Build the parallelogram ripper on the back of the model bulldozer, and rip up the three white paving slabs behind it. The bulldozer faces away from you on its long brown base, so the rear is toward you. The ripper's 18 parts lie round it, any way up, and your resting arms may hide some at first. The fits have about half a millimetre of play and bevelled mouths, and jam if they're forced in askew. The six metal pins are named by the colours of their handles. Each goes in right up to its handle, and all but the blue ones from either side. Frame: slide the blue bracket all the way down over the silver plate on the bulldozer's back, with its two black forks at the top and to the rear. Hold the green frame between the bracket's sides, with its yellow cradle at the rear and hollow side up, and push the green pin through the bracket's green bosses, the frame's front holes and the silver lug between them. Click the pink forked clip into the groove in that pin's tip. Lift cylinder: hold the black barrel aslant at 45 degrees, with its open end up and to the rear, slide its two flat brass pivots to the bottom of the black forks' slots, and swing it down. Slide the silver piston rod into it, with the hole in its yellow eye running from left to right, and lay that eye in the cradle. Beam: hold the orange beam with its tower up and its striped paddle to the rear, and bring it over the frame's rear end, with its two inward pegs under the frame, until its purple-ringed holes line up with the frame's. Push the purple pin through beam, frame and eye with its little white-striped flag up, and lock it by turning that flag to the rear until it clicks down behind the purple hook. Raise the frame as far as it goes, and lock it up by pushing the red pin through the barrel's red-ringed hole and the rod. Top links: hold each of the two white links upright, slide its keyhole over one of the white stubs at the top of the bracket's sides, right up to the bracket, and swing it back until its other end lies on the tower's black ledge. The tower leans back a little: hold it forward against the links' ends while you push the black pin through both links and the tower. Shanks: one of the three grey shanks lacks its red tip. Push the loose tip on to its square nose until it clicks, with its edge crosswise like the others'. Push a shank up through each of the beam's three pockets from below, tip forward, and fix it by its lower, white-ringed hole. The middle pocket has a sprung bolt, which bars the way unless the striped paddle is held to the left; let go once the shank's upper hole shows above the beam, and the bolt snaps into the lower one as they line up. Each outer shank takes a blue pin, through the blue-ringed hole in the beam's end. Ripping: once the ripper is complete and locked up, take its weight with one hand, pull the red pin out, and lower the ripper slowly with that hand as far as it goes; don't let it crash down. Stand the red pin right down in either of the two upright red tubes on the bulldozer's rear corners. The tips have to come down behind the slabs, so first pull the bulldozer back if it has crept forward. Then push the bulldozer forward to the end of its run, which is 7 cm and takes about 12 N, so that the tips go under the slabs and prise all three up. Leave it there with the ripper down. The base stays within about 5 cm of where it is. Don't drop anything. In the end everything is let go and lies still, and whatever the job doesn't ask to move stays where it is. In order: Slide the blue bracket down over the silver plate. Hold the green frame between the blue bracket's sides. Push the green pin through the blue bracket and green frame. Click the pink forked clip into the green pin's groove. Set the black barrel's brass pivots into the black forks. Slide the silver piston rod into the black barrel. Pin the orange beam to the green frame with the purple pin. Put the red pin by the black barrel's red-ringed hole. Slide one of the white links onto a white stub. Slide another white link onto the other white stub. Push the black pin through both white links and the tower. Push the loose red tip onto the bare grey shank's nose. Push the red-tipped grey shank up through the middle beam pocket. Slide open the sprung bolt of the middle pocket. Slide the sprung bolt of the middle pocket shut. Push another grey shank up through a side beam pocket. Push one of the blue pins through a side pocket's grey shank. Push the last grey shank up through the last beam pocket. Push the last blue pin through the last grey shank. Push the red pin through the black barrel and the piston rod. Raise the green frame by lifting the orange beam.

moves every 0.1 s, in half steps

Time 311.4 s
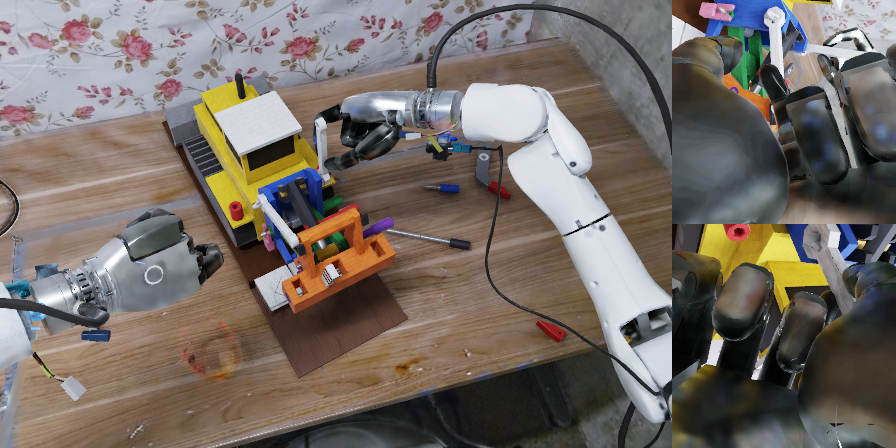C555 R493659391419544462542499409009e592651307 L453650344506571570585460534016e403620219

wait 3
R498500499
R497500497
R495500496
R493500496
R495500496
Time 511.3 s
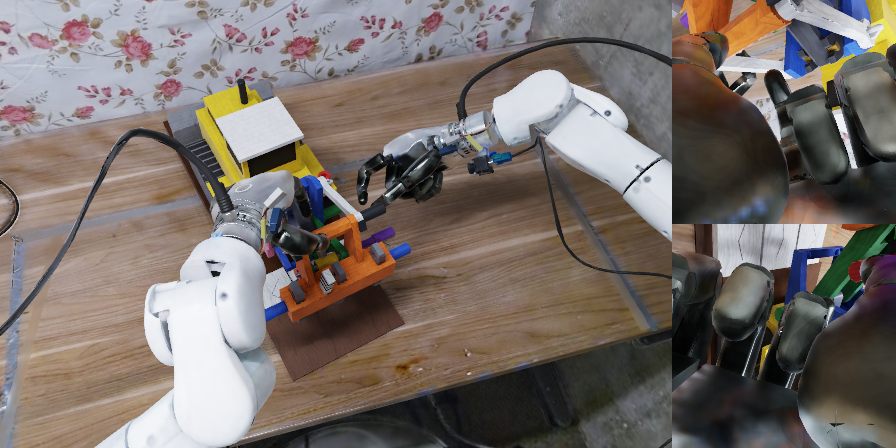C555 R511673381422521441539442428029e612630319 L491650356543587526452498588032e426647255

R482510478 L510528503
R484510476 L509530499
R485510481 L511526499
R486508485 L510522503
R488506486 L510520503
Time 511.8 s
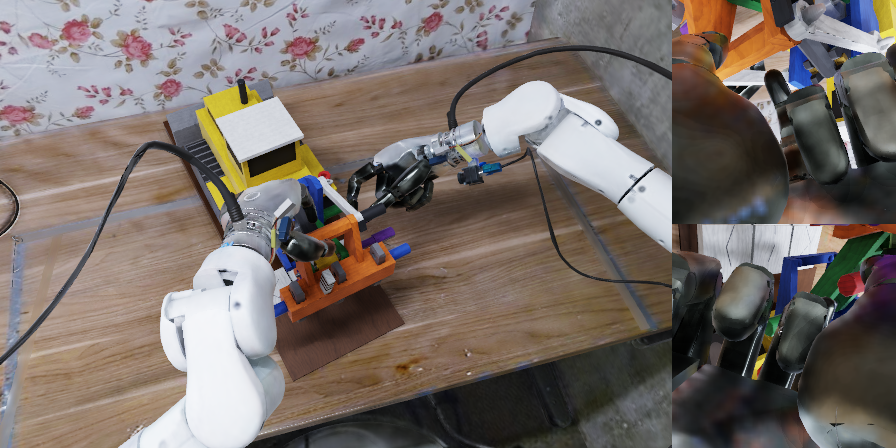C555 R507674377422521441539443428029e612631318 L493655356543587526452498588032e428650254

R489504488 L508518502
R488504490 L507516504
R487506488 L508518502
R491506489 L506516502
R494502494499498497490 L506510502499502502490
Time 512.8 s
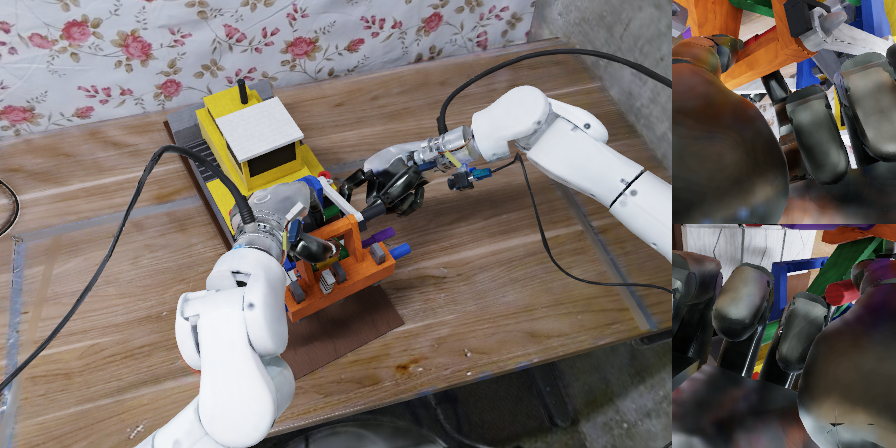C555 R504675375422521441539442428019e611632318 L495658358543587526452497588021e431652253

hold
hold
R502500501500500500482 L500502500500500500480
R500500500500500500482 L500502500500500500480
R500502500500500500491 L498502499500500500485
R500500500500500500491 L498502499500500500485
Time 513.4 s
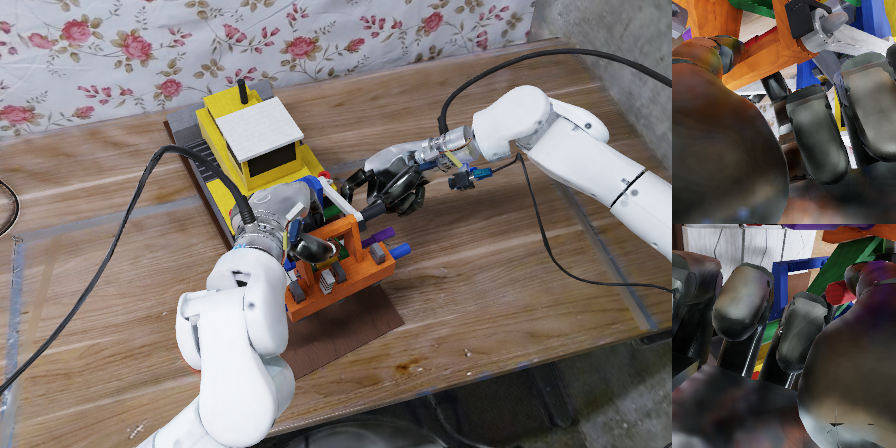C555 R504675375422521441539442428012e611632318 L495658358543587526452497588018e431652253

R500500500500500500491 L500500500500500500485
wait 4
L497494501
L497488503
L499488504
L499490504
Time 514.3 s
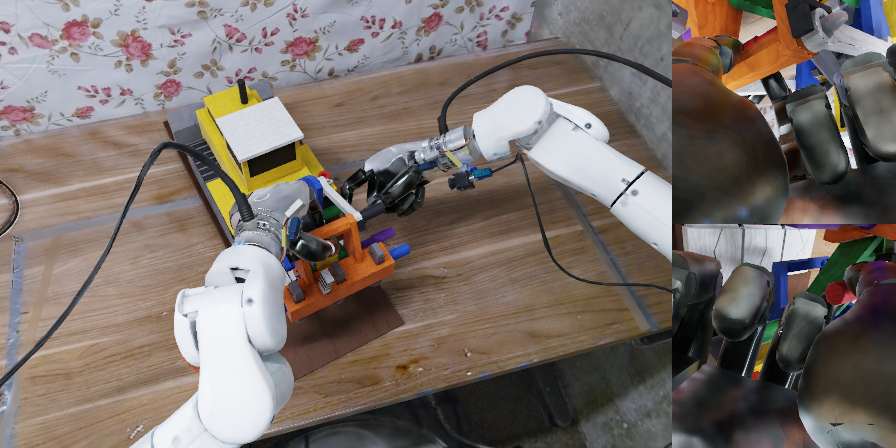C555 R504675375422521441539442428012e611632318 L495658358543587525453498588018e431651254

L499492504
L499492504
L499490504
L499490504
L499492504
L499492502
L499492502
L499494502
L499496502
L501496503
hold
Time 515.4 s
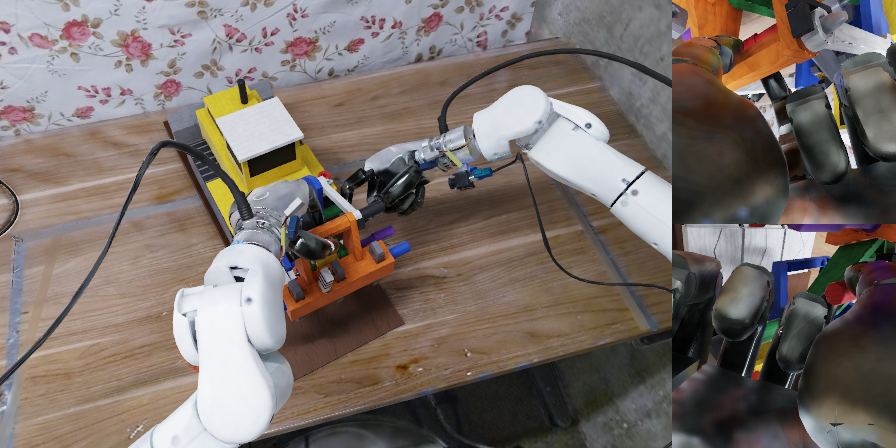C555 R504675375422521441539442428012e611632318 L495657358543587525452498588018e431651254

hold
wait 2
R505502504
R511502505
R516502509
R512502508
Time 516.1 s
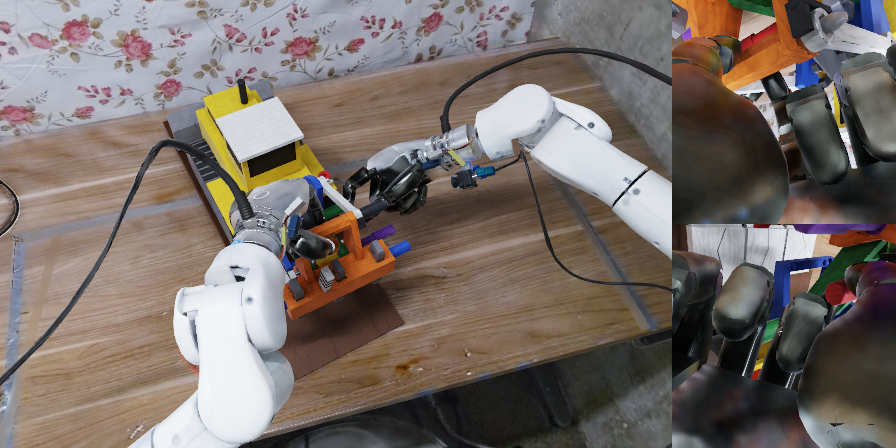C555 R505675376422521440540442428012e611632318 L495657358543587525452498588018e431651254

R512502510
R514500510
R517500512
R514500510
R514500510
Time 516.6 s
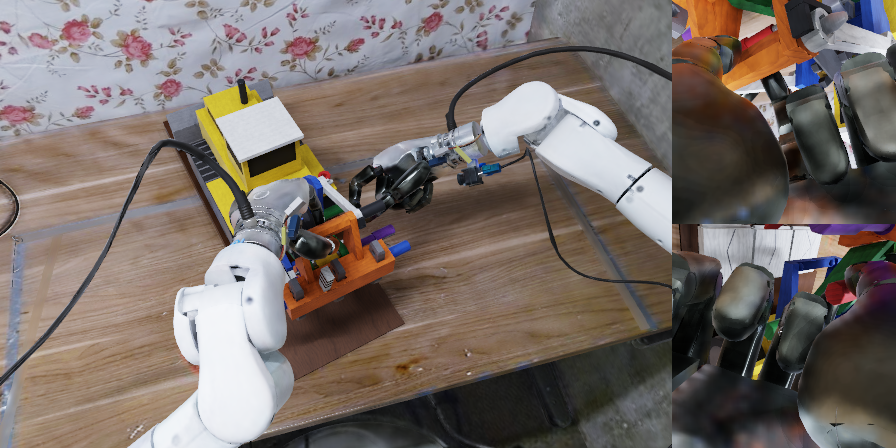C555 R507675377423521440540442429012e611631318 L495657358543587525452498588018e431651254

R515500511
R517500512
R514500510
R512498510
R512496510500502500491
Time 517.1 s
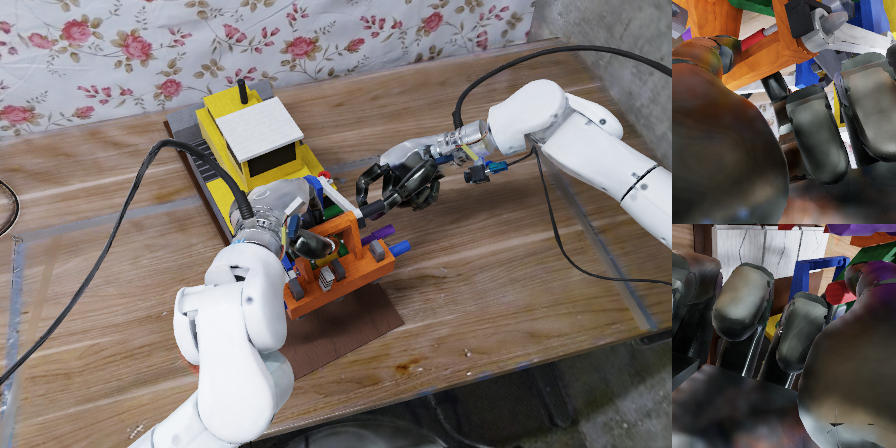C555 R510676379422521441539442429012e612631318 L495657358543587525452498588018e431651254

R513498512501502498491
R512500514503502499491
R512504514503502499491
R511504512501502498491
R506502508
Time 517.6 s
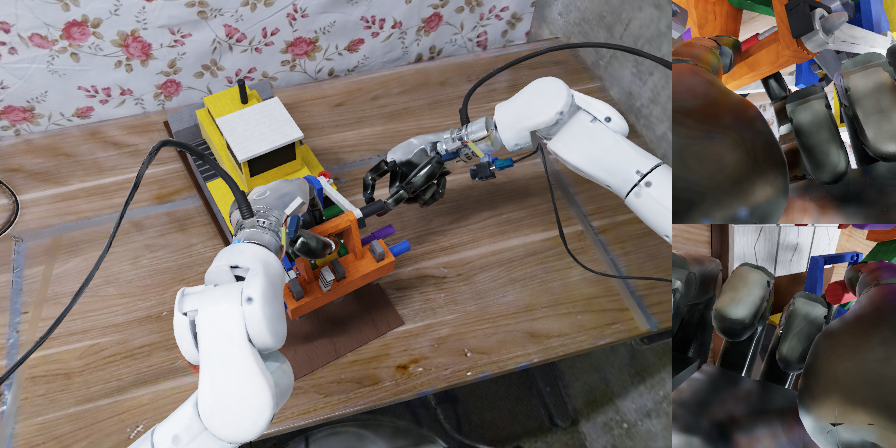C555 R513677381422523442537442427012e612630318 L495657358543587525452498588018e431651254

R503498505
hold
hold
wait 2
R524498511
R549498525503500499491
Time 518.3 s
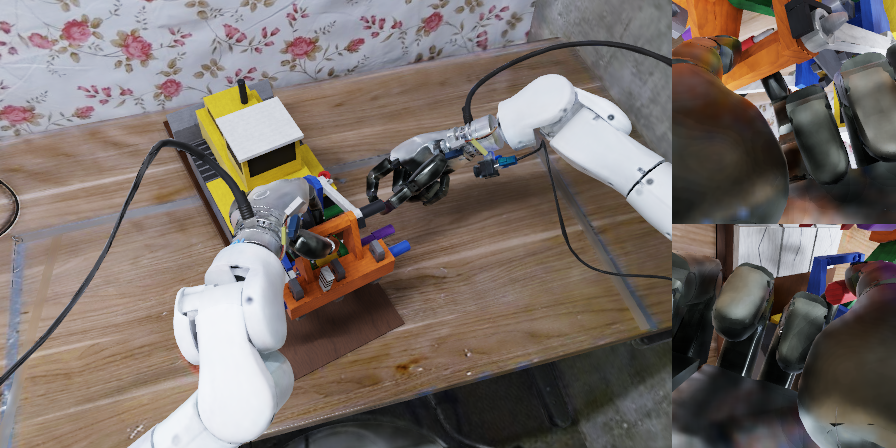C555 R516677383422523442537442428012e613629318 L495657358543587526452498588018e431651254

R566484531511500497491
R570468526520498496491
R550470515518498495491
R544468505523496494491 L501508496
R548458500530494492491 L502516492
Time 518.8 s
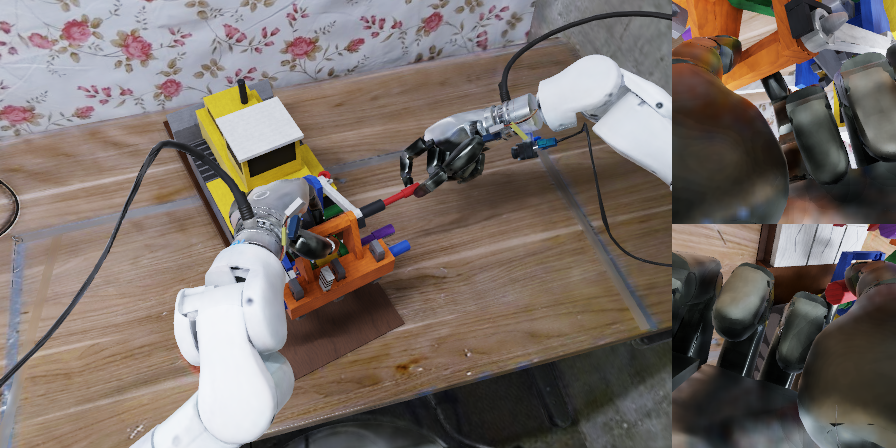C555 R529670387425535445537453420012e620624316 L495657358543587526452497588018e431651254

R544462501525496493491 L502516492
R541462502525494493491 L503522490
R546460501532490491491 L503526490
R542456505538488491491 L504532489
R532462504538488493491 L504532489
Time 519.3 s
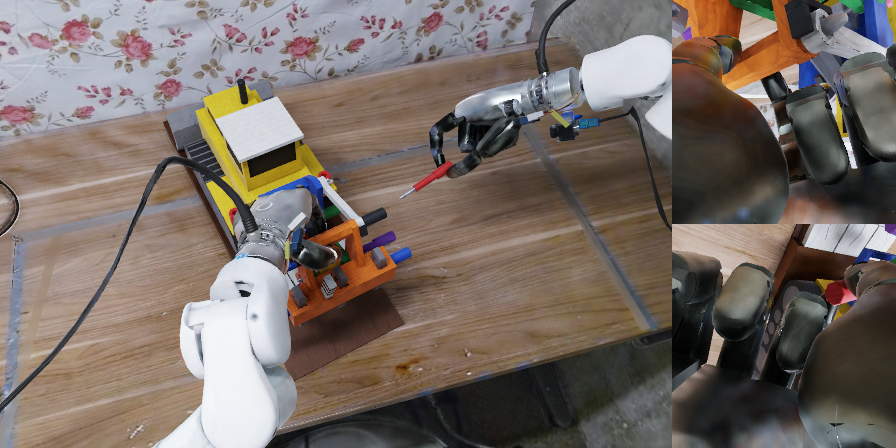C555 R539660388431554452540473412012e630616310 L496661357543586527452496588018e432653250

R520472502538486493491 L503534490
R514476502536484492491 L502536492
R503480503536484492491 L502536492
R496482505535484494491e504510487 L500534494
R489486503535482494491e499520491 L500532494e511512478
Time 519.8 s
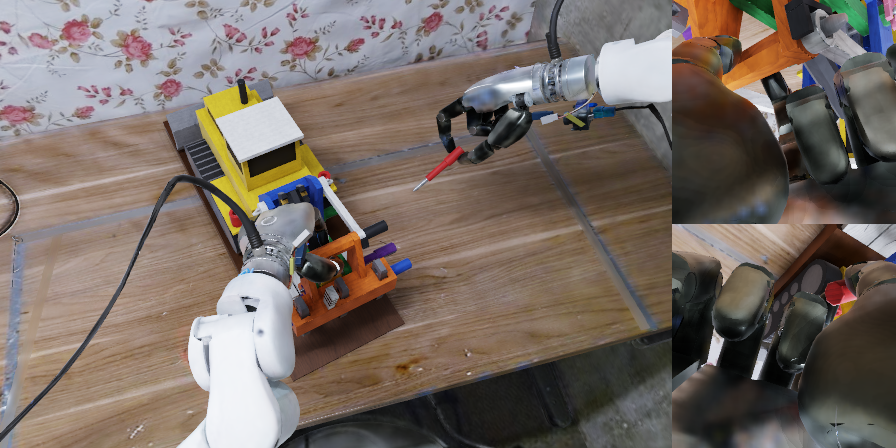C555 R541655391442573465551499414012e634613306 L496667356543586526452497588018e433655246

R482488503533482495491 L499532496e511512478
R478488504533480495491 L499532497
R477488506535480496491 L497532497
R473488506533478495491e488522505 L496528499
R474490504531478493491e485526508 L496524499
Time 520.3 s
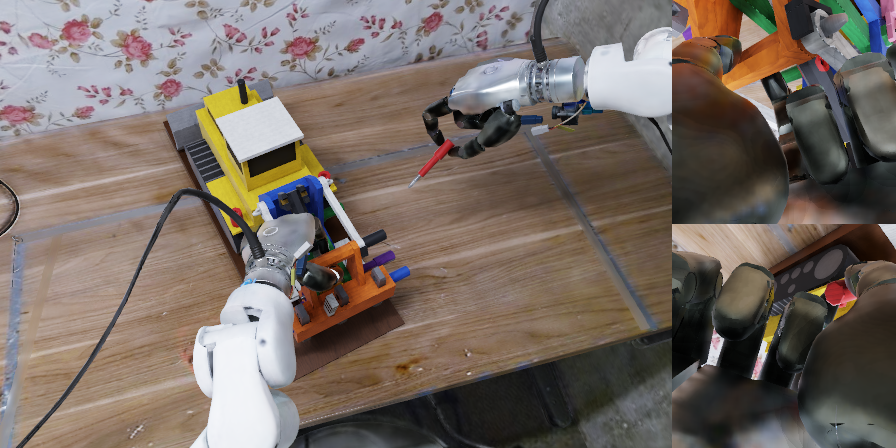C555 R537654393452585479565519427012e633616307 L496673356543586526453497588018e434657242

R472486508531478495491 L496520499
R474482509531476495491 L496518499
R474484509531474495491 L498516499
R474488511530474492491 L498516499
R474488511528474492491 L498516499
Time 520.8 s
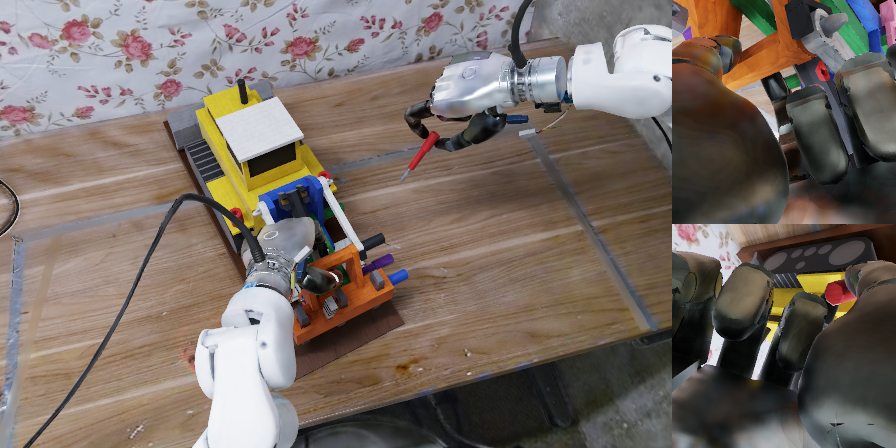C555 R532653395462592494581530449012e629618311 L496675356543587526452497588018e434657241

R474484511528474492491 L498514499
R474484511526472491491 L498514499
R472484510524472491491 L498514499
R467484511524472489491 L498512499
R465484512524470489491 L497510497
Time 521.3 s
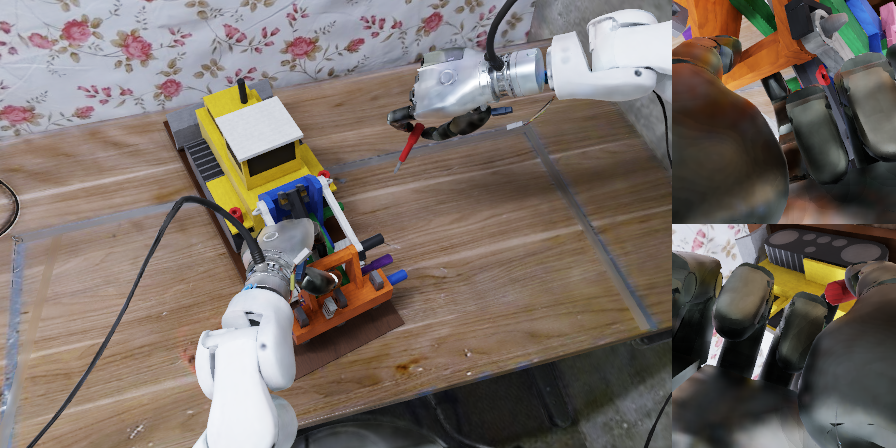C555 R527652398472596507593529477012e622617318 L496676357543586527452497588018e435657240

R457486510523470488491 L499510497
R453488511523470488491 L499510496
R439492508521470486491 L499510496
R431498506520470483491 L499510496
R420502502515472484491 L499510497
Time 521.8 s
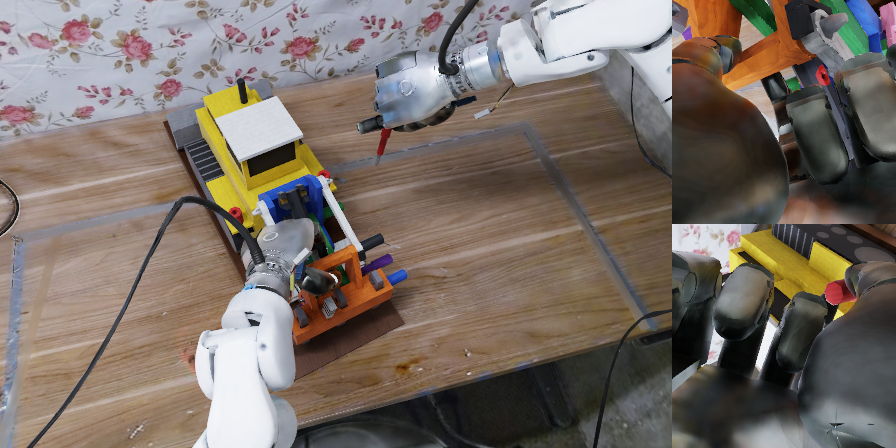C555 R516653401484597520599516505012e611614328 L496677357543586527452497588018e435657240

R418506500513476485491e445464542 L499510497
R425508500510480486491e451460535 L499508497
R443506503510484488491 L499508496
R453504504507488492491 L499508496
R458504500504490493491 L499508496
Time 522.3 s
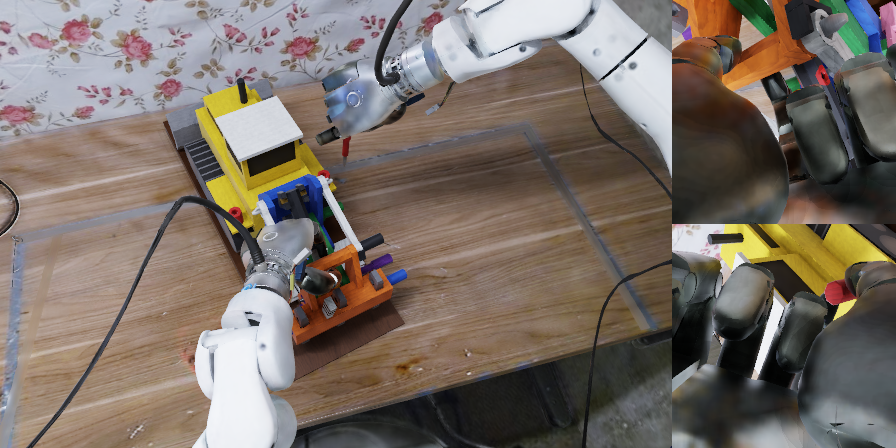C555 R501656402491596526598504520012e599608335 L496677357543586527452496588018e435657240

R467506498504492495491 L499508496
R471504497504494495491e484474512 L499508496
R478504497501496496491e491472510 L499508496
R487502502504496495491 L499508496
R488500505 L499508496
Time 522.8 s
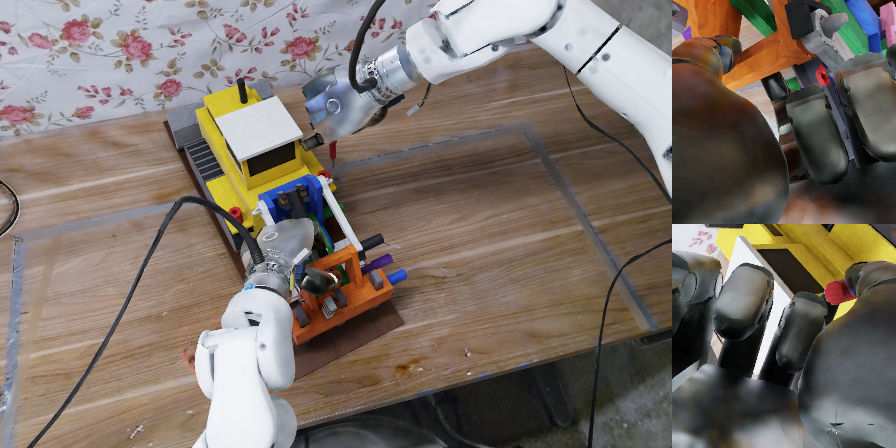C555 R496657402494596528597500524012e595604338 L496677357543586527452496588018e435657240

R481500500501496498491 L499508496
R481502500501494496491 L499508496
R488502498 L499508496
R493500496e501488503 L499508496
Re506492500 L499508496
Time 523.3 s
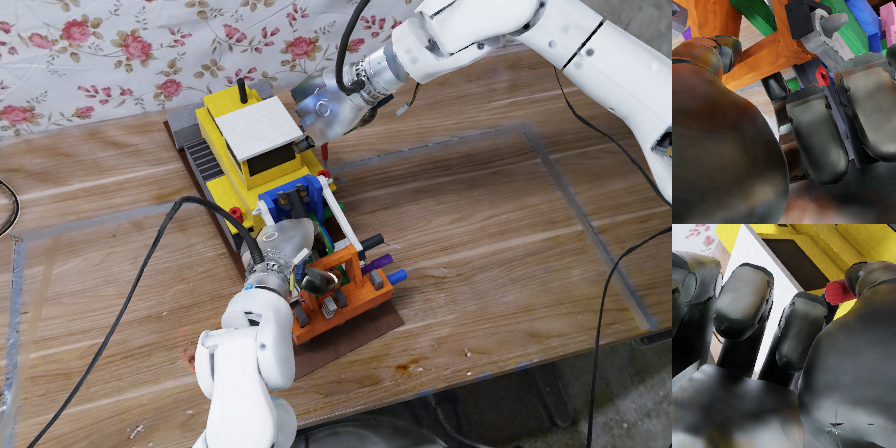C555 R493658402495596528596498526012e592603339 L496677357543586527452496588018e435657240

L499508496
L499508496
L499508496
L499508496
L499508496
R498504499499500502491 L499508496
R498510499501498504491 L499508496
R500510500 L499508496
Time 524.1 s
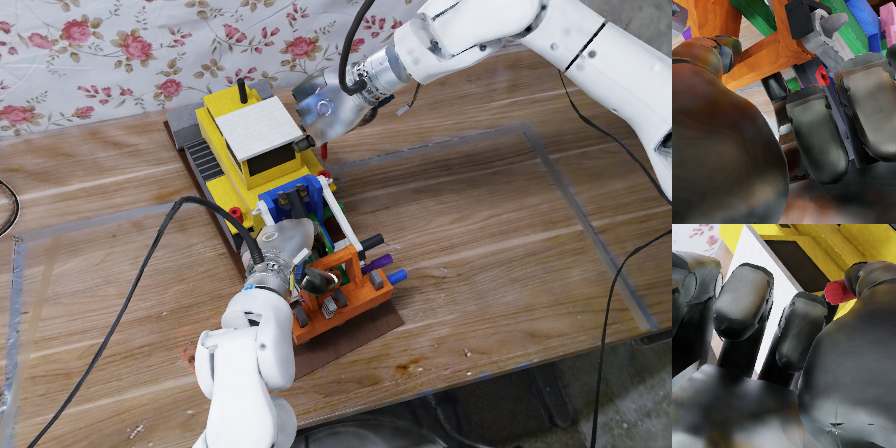C555 R493658403493596529596499527012e593603339 L496677357543586527452496588018e435657240

R501514498499498502491 L499508497
R499516497499498504491 L499508496
R501514498 L499508496
R503510499 L499508496
R499504497 L499508496
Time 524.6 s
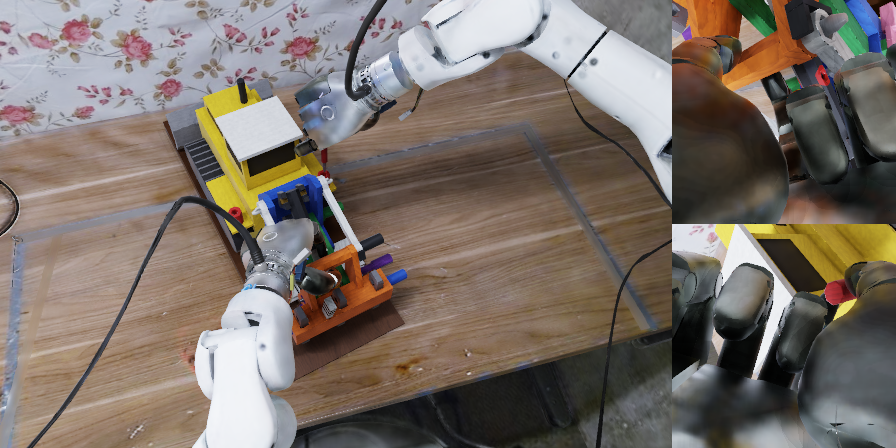C555 R493661402491596528596501528012e594604338 L496677357543586527452496588018e435657240

L499508496
L499508496
L499508496
L499508496
L499508496
L499508496
R500502500500498500491 L499508497
R502504501 L499508496
L499508496
R501500504 L499508496
R501500504 L499508496
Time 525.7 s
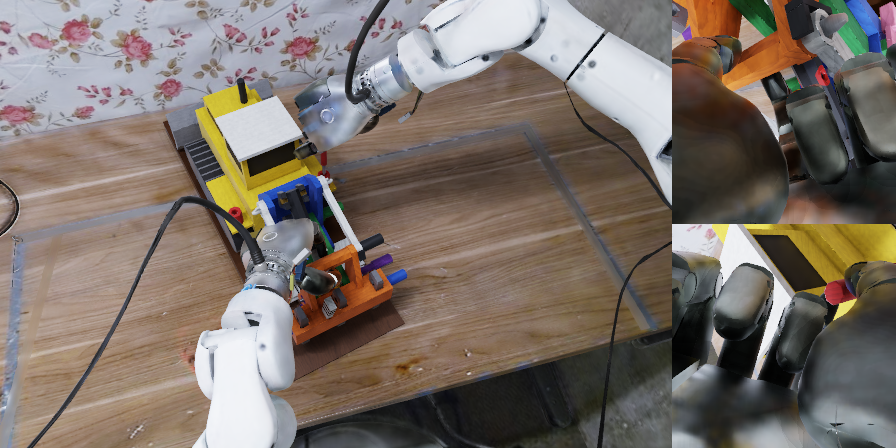C555 R493661402491596528596501529011e594604338 L496677357543586527452496588018e435657240

R501498503 L499508496
L499508497
L499508497
L499508496
L499508496
R500506500 L499508496
R500512500 L499508496
R500516500 L499508496
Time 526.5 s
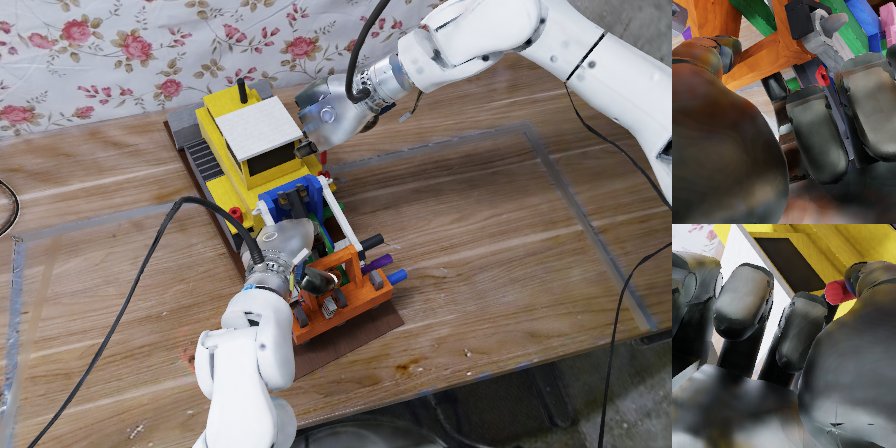C555 R493662403490595528596501529011e594604338 L496677357543586527452496588018e435657240

R503520499 L499508496
R503520497 L499508496
R505518497 L499508496
R505518497 L499508496
R503520499 L499508496
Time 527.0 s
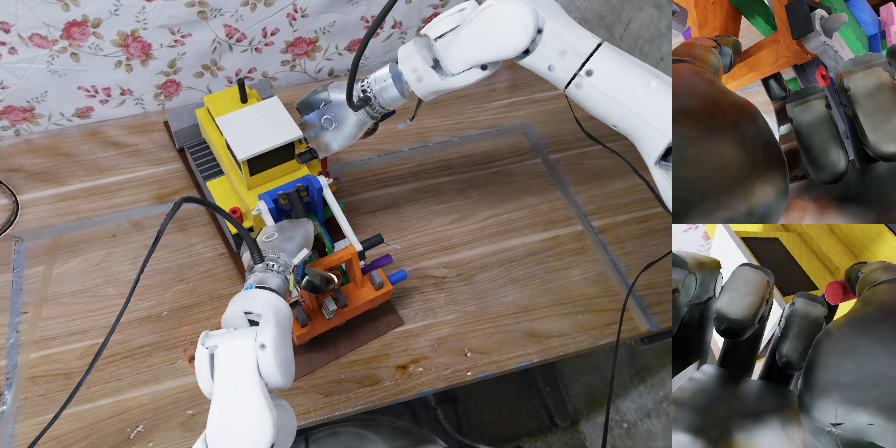C555 R493665403490595528596501529011e594606337 L496677357543586527452496588018e435657240

R503520497 L499508496
R505520497 L499508496
R504520499 L499508496
R503520499 L499508496
R503518499 L499508497
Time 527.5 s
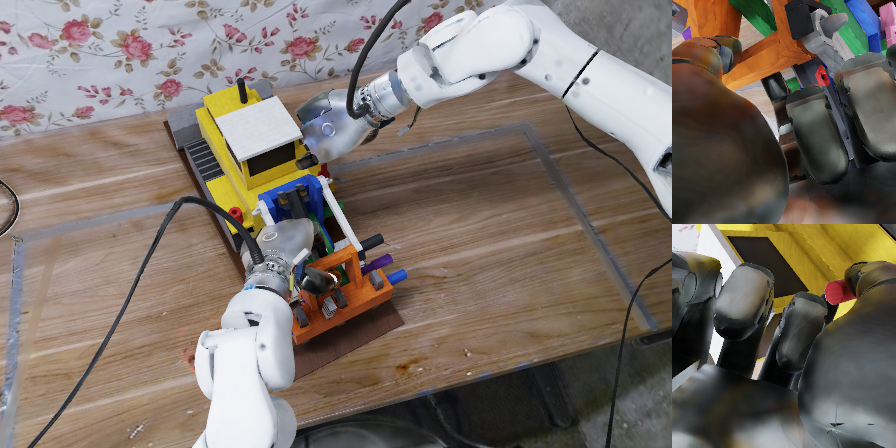C555 R493668402490595528596501529011e595607337 L496677357543586527452496588018e435657240

R504514499 L499508497
R504510499 L501508498
R504508499 L499508497
R503508499 L499508497
R503506499 L499508497
R503506499 L499508496
R503506499 L499508496
R503504499 L499508497
R503504499 L499506497
R503502499 L499508496
L499508496
L499508497
L499508497
R502500501501498498514 L499508496
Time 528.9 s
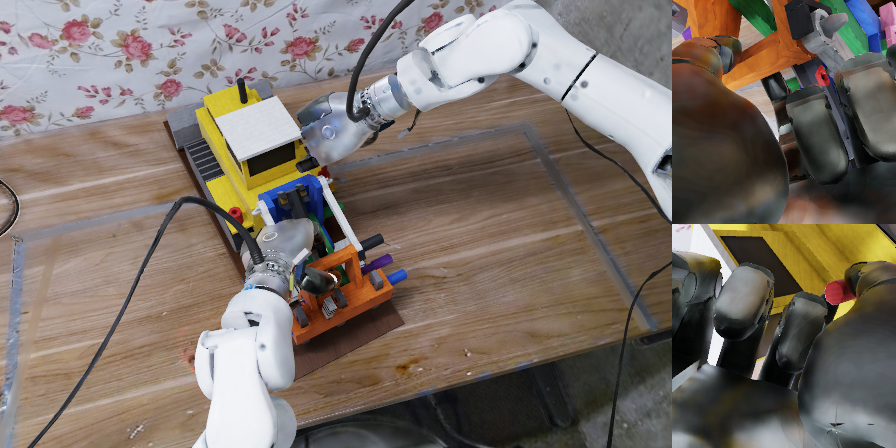C555 R493669402490595528596501529011e595608337 L496677357543586527452496588018e435657240

R500500500501498498509 L499508496
R501500503500500500521 L499508497
R493490508501500503516 L499506497
R493490508501500503509 L501508496
R494490505 L499508496
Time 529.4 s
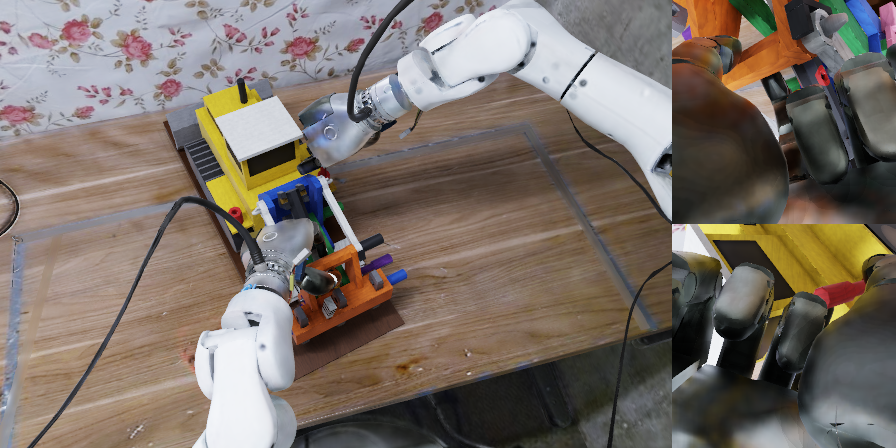C555 R495670403492596528596500529031e594607337 L496677357543586527452496588018e435657240

R493492502 L499508497
R493492502 L499506497
R495492503 L499508497
R495494503 L499508496
R497496501 L501508496
R497496501 L501508498
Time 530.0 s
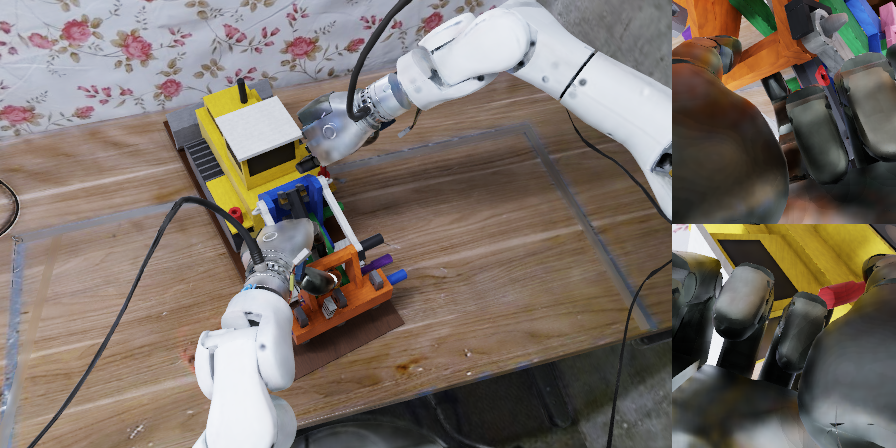C555 R494670403491596528596500529031e594607337 L496677357543586527452496588018e435657240

L499508497
L499508497
L499508496
L501508496
R507478492 L501508498
R511456485497502501500 L499508497
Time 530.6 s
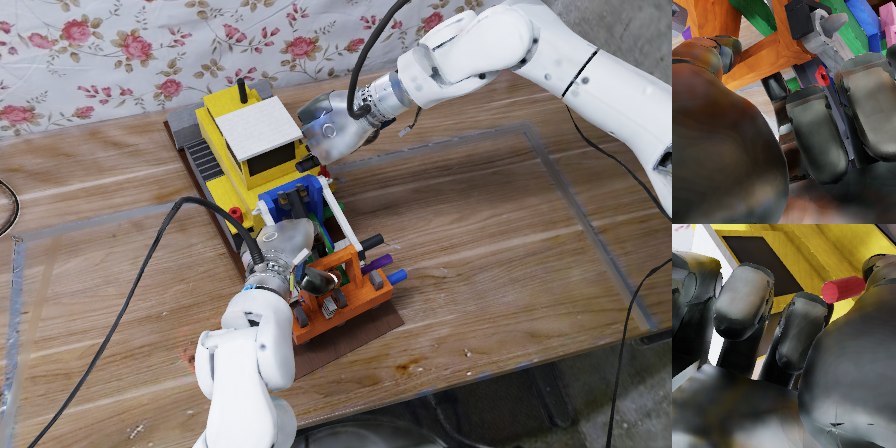C555 R494667402491596527596501529031e595607337 L496677357543586527452496588018e435657240

R538460478491506503500 L499506497
R561478479484512504500 L499508496
R565498485485512502500 L501508496
R566506483483512501500 L501508498
R570508476480512504500 L499506497
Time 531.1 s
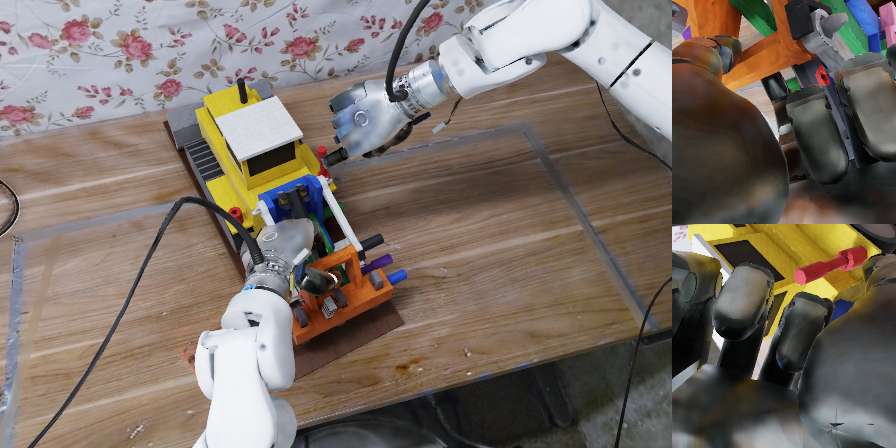C555 R506662396488598515598509520031e605606334 L496677357543586527452496588018e435657240

R571510480480512502500e553488479 L499506497
R575514481480514502500e551484478 L499508497
R577512482480514502500 L501508496
R574512485483514501500 L501508496
R574514479480512502500 L499508497
